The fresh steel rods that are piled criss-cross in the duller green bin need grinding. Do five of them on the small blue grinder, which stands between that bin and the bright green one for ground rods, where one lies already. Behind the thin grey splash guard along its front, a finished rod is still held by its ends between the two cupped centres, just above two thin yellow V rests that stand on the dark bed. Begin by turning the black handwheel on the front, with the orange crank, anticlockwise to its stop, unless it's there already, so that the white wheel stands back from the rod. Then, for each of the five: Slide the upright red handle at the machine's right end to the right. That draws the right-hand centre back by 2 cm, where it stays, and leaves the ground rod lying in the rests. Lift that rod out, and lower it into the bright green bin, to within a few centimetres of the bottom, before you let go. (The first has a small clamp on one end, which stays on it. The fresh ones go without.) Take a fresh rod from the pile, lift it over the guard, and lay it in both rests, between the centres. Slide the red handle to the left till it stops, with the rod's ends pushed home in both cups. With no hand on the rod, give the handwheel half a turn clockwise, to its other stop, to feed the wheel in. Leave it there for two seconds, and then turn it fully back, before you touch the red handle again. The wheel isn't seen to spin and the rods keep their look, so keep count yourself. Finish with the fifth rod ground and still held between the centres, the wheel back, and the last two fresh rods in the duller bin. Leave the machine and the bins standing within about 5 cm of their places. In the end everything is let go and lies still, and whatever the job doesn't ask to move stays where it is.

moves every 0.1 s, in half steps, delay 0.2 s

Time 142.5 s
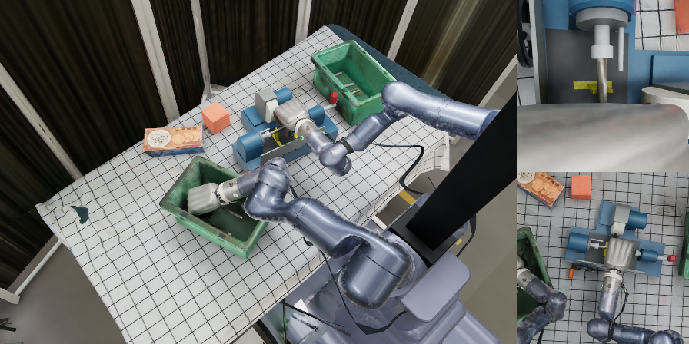C559 R522743440473596512452476585029e585673404 L460763383504590543400507496026e505668342

L498514499
L498514499
L500514500
L500514500
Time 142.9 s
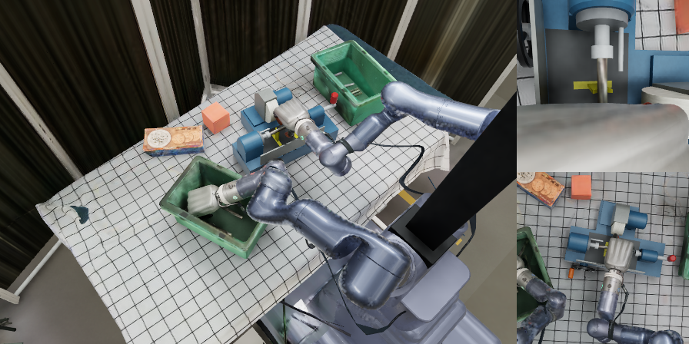C559 R522743440473596512452476585029e585673404 L460766383504590543400507496026e507671342

L500512500
L498506499
hold
hold
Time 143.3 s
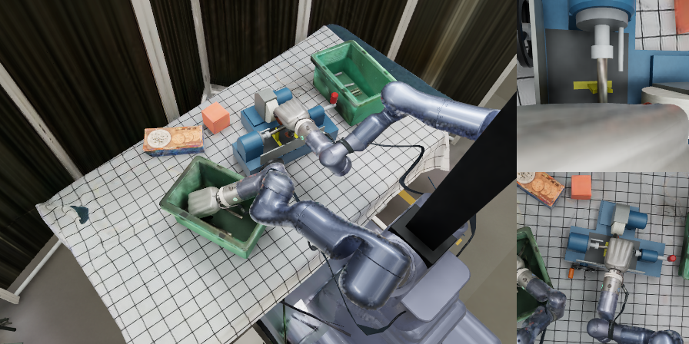C559 R522743440473596512452476585028e585673404 L460769383504590543400507496026e508673342

hold
L500502500502500501494
L500504500502500501494
L500506500
L500504500
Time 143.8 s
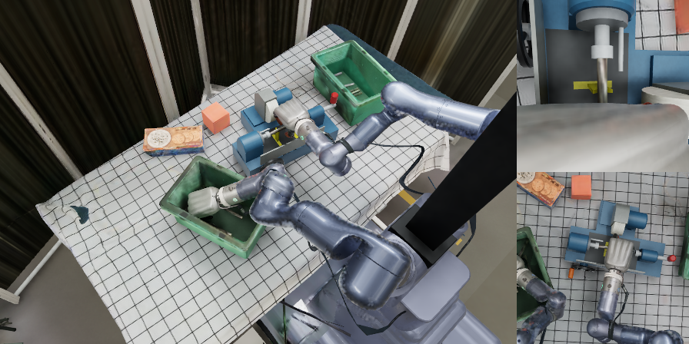C559 R522743440473596512452476585028e585673404 L459769383504590544400506496021e508674341

R500500500500500500491 L500504500500500500495
R500500500500500500491 L500504500500500500495
R500500500500500500490
R500500500500500500493
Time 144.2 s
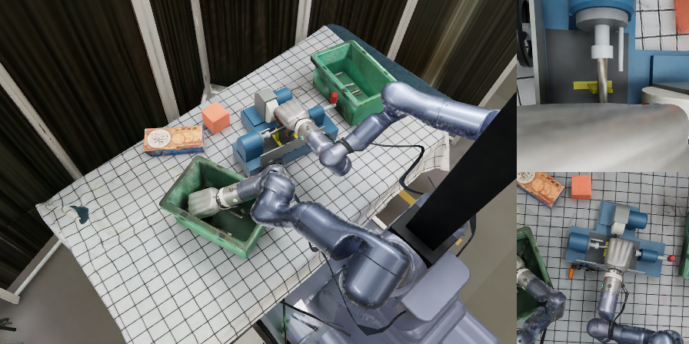C559 R522743440473596512452476585019e585673404 L459770383504590544400506496014e508674341

R500500500500500500491 L500502500500500500489
R500500500500500500494 L500502500500500500489
hold
hold
